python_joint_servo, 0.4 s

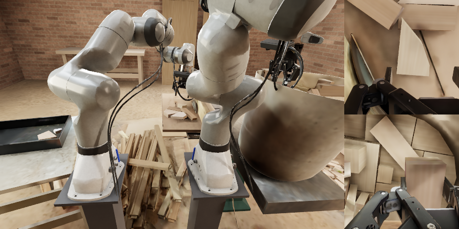R joints -27 -52 -31 -151 -25 102 39, 131 -515 386, 1 0 -100, 98 18 1, 51. L joints -33 47 -3 -75 2 112 -11, 574 -173 153, -15 10 -98, 40 92 3, 85. Camera -534 -7 599, 88 -8 -46, -7 -100 4
right.servo_j([-0.477, -0.913, -0.542, -2.643, -0.428, 1.780, 0.678])
right.gripper.move(0.051)
left.servo_j([-0.570, 0.828, -0.058, -1.302, 0.038, 1.949, -0.198])
left.gripper.move(0.085)

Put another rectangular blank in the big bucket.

right.gripper.move(0.011)
left.servo_j([-0.574, 0.862, -0.060, -1.245, 0.038, 1.922, -0.198])
left.gripper.move(0.086)
